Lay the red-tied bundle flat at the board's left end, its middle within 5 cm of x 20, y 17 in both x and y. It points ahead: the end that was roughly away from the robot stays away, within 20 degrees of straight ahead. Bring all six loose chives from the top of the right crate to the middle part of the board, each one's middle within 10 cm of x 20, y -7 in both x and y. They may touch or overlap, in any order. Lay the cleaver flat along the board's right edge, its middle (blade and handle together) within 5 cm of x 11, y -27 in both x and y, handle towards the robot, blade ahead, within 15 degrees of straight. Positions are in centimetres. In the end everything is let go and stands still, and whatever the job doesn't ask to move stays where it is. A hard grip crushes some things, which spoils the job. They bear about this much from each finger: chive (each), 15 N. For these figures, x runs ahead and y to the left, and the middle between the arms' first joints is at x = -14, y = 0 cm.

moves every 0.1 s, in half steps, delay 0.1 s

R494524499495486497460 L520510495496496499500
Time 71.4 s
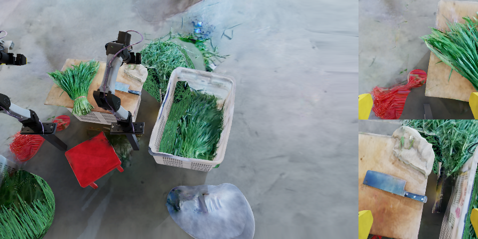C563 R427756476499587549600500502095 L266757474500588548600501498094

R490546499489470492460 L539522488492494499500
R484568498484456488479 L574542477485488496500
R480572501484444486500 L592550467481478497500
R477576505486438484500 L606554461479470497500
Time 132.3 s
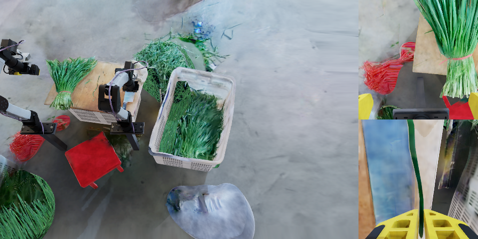C563 R420817465503598520600498496004 L277773465499597524600501498093

R359494532504524501500
R357486547508524501500
R356484551512522502500
R364500550512520502500
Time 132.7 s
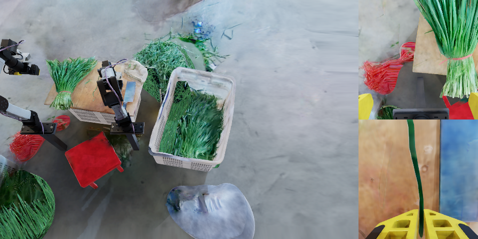C563 R395819468503599516600498495004 L277773465499597524600501498093

R375516542512520502500
R407532531510518503500
R431536526510516503500
R457528522512514502500
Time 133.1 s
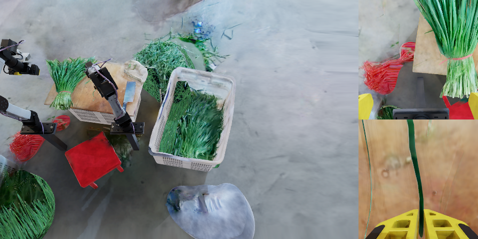C563 R375825472503599517600498492004 L277773465499597524600501498093

R467520523512512502500
R473510522512508502500
R478508519510506501500
R488500516510504499500
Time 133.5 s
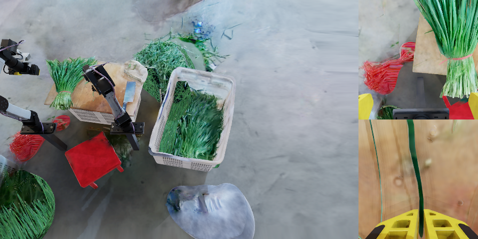C563 R370831473503598517599499488004 L277773465499597524600501498093

R492492513510504499500
R496486513510502499500
R498484512508502499500
R499484510508502499500
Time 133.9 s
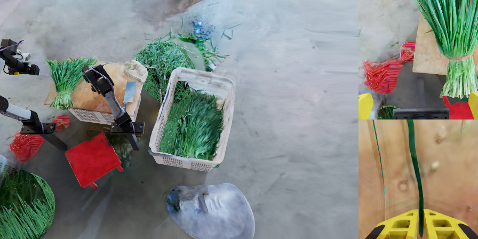C563 R369832474503598519599499487004 L277773465499597524600501498093

R499486508508502499500
R499486508506502499500
R497486507
R497486507
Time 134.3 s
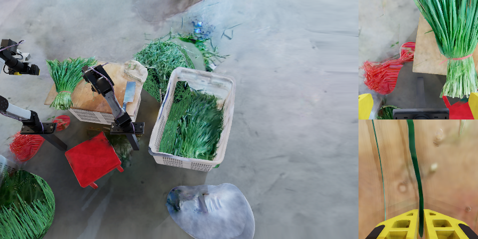C563 R369832474504598520599498487004 L277773465499597524600501498093

R499490504
R500492500
R502494498
R502494498
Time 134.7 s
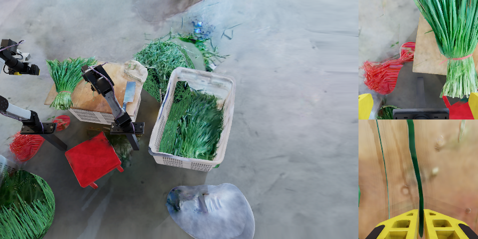C563 R368831475504598522599499486004 L277773465499597524600501498093

hold
hold
hold
hold
R500502498500500500518
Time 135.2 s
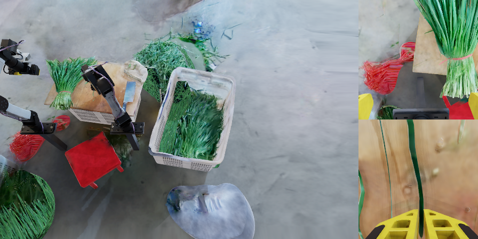C563 R368830475503597522599500486004 L277773465499597524600501498093

R500502498500500500518
R500502498500500500511
hold
hold
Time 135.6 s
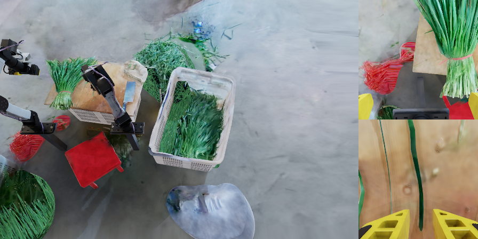C563 R368830475503597522599500486022 L277773465499597524600501498093

hold
R508474499500502498500
R514446498500504498500
R553420492501508496500
R589408489505512495500
R636438479503514492500
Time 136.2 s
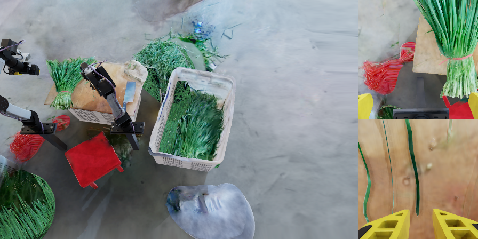C563 R370822475503597524599501485022 L277773465499597524600501498093

R669478464498512486500
R681512450492508483500
R677520451492502485500
R666512458496500488500
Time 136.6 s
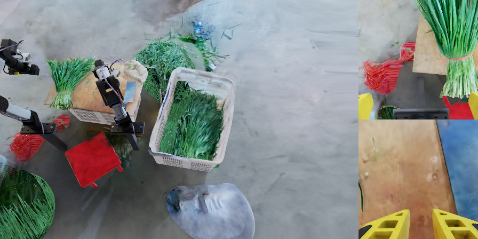C563 R396815470509596525596498472022 L277773465499597524600501498093

R660506463499496490500
R653508466499494492500
R651510466499490494500
R647512471499488496500
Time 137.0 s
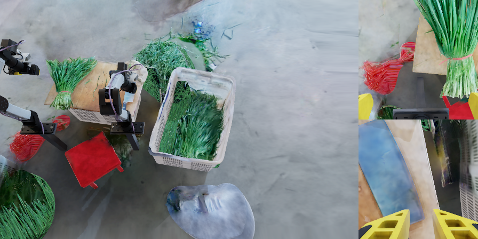C563 R425815463517596524592494462022 L277773465499597524600501498093

R646512475501486496500
R645516481503484495500
R647524483505484495500
R650530489507484495500
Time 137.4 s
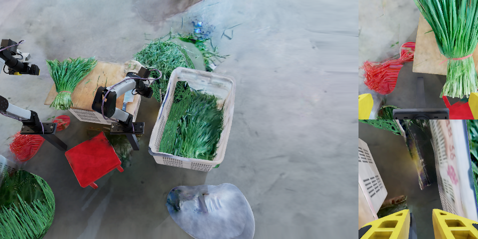C563 R451816455521595521589491455022 L277773465499597524600501498093

R655528498511484492500
R663528507515486490500
R669532508516488488500
R668544504516490486500
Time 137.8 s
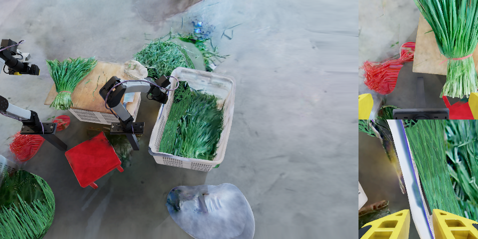C563 R475823449521596520587491452022 L277773465499597524600501498093

R668552502514492486500
R666560501514494486500
R665566499514496486500
R663572495514498486500
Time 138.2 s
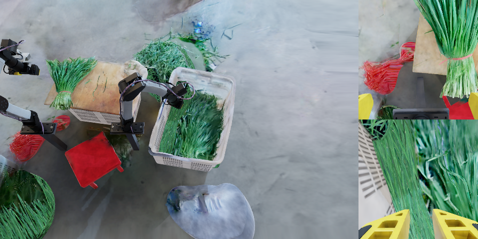C563 R500833446525595521585489449022 L277773465499597524600501498093

R660578491512500486500
R656582492512500486500
R656584488512502488500
R652588487512502488500
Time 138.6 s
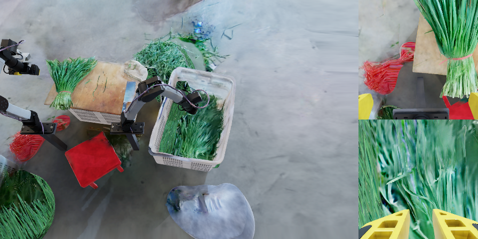C563 R525845443530593522582487445022 L277773465499597524600501498093

R649592485511502490500
R624598492509502493500
R601604502510500497500
R562602511508496501500
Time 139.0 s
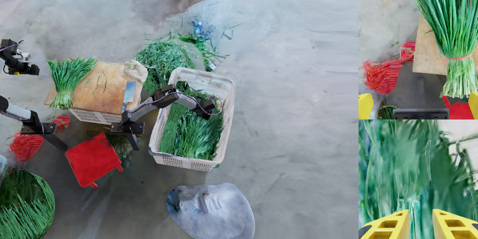C563 R550858440538590523578482440022 L277773465499597524600501498093

R541600516507496505500
R519588518507494507500
R511578519505494507500
R503566518505494507500
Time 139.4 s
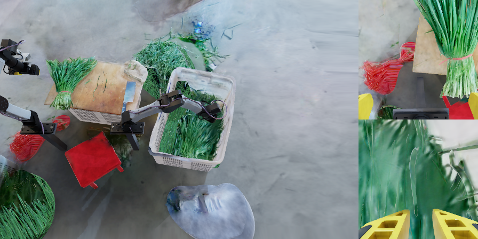C563 R559869440539589523577482439022 L277773465499597524600501498093

R499562518505494505500
R495556519505496505500
R492556515505496505500
R492552513505496507500
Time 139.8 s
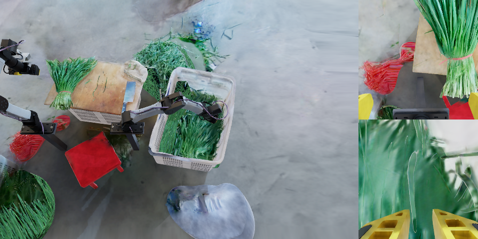C563 R561873442539589523578482440022 L277773465499597524600501498093

R491548509505496507500
R489542508505496507500
R485540506505498507500
R485538506505498505500
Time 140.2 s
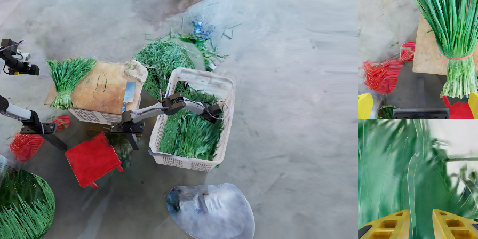C563 R562875443539589523578482440022 L277773465499597524600501498093

R485538506505498505500
R485538506505496505500
R485538506505496505500
R487534506505496505500
R493522507
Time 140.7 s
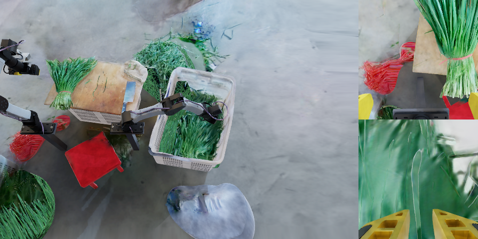C563 R561878443537590524578484440021 L277773465499597524600501498093

R499508506
R498508502
R496508501
R496506499
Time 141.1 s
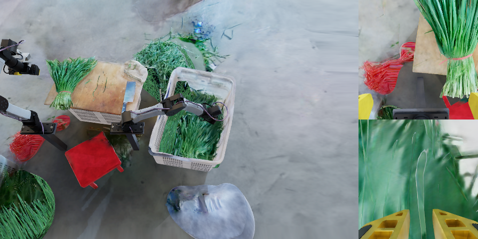C563 R561879444537589526579485441021 L277773465499597524600501498093

R496506499
R496506499
R496506499
R496504499
R496504499
R496504499
R496504499
R496504499
R496504499
R496504499
R496504499
R496504499
R496504499
R497506496500500502484
R497508496500500500484
R501506494498502500493
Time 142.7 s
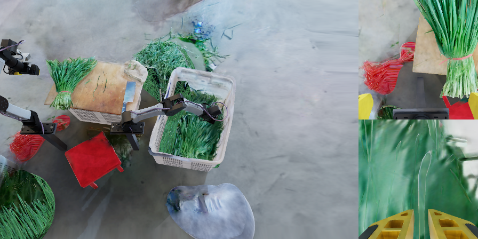C563 R560879445536589528580487441010 L277773465499597524600501498093

R505506489
R504506487
R504506487
R497486482496504499507
R489468477
R475438469
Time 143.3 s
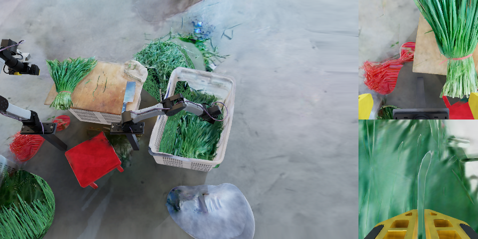C563 R560879445536589529580486441006 L277773465499597524600501498093

R464408463
R467390464
R487374465499502494500
R519380477500502486500
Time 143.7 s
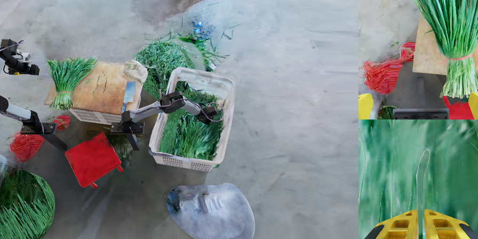C563 R549877441529592526581491442005 L277773465499597524600501498093

R537394489501502482500
R540414498503502481500
R532428499502502486500
R532430499502502486500
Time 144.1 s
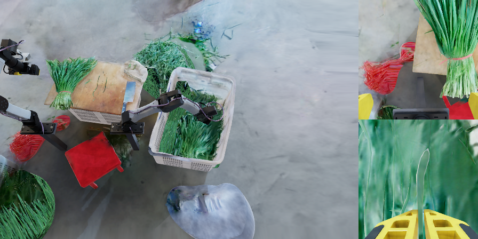C563 R548871439530592526580490441005 L277773465499597524600501498093

R534428499502500486500
R532432499502500486500
R528440500502500488500
R520460499503502492500
R508486499
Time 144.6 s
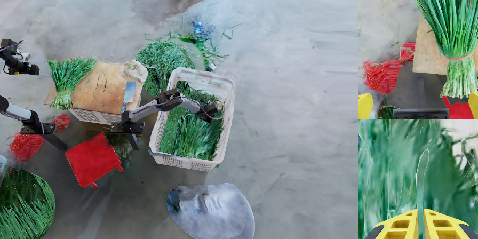C563 R552863439535590526580486441005 L277773465499597524600501498093

R500504498
R496510501
R496510501
R496510501
R496510501
R496510501
R498508500
R498508500
R498508500
R498508500
R498508500
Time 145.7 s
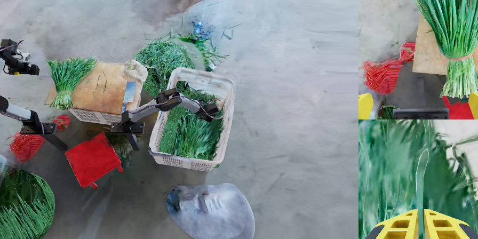C563 R553862439536589526579485441005 L277773465499597524600501498093

R498508500
R498508500
R498508500
R496508501
R477494505500496502500
R457480512502494502500
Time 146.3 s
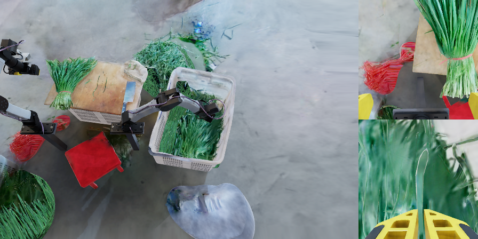C563 R553862439536589526579485441005 L277773465499597524600501498093

R422450523504488501500
R414400534507484495500
R418352550510478486500
R420336564514474482500
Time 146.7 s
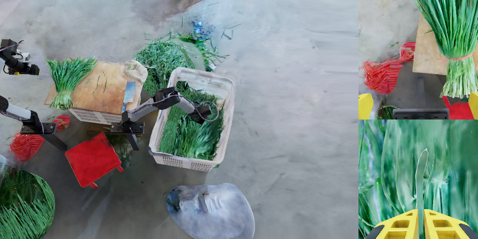C563 R534864438525593527582495442005 L277773465499597524600501498093

R408348566514472484500
R389372560511472490500
R378386554509472495500
R374388550510472497500
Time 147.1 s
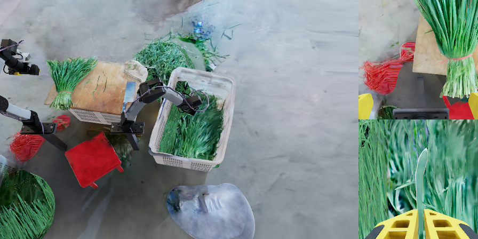C563 R518844446526590535587494451005 L277773465499597524600501498093

R368390549510472499500
R361394548510474501500
R351408547508474503500
R343420545509474505500
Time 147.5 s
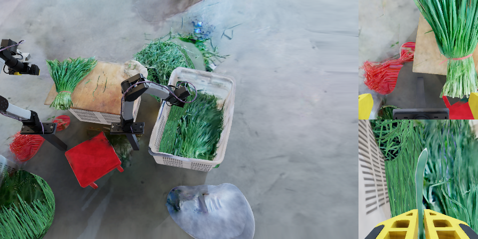C563 R498828453523587543593494463005 L277773465499597524600501498093

R338434541507480507500
R336442537505486507500
R336452537503492508500
R339462533501496506500
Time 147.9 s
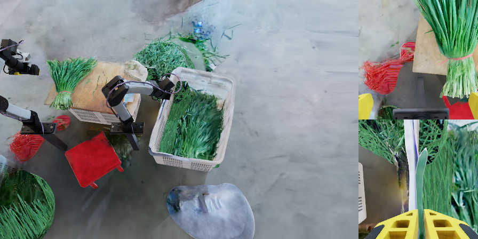C563 R473818462515586550597497476005 L277773465499597524600501498093

R344476528
R348486524496506503500
R351494521496510503500
R360496522498514500500
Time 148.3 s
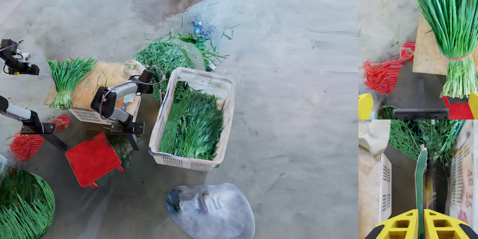C563 R444815469508585551599499485005 L277773465499597524600501498093

R366496523500518500500
R370494526502520498500
R375492530503522495500
R378490538505522495500
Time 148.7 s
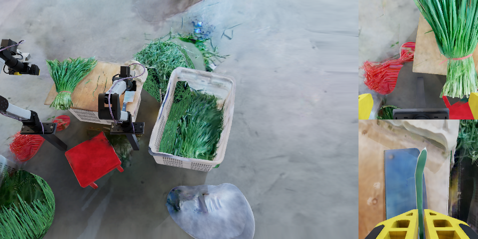C563 R417817473503588548600501491005 L277773465499597524600501498093

R378478552514522496500
R375470560518522497500
R385488557520520497500
R394506551520518499500
